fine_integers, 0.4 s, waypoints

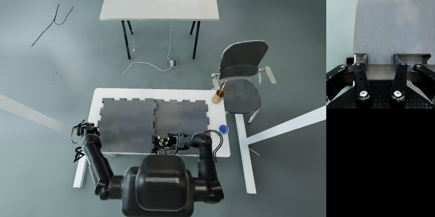R 256 70 41, -1 48 -88, 100 1 -1, 48. L 316 558 22, 1 24 -97, 100 0 1, 48. Camera 72 -31 1303, 38 3 -93, 3 -100 -1
25610,6987,4122,-19274,-19439,-4887,4842,31571,55753,2226,-20962,-20996,-2579,4770

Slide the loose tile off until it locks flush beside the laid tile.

25700,7549,4272,-19263,-19358,-4998,608,31208,56725,2436,-20777,-20970,-2665,416
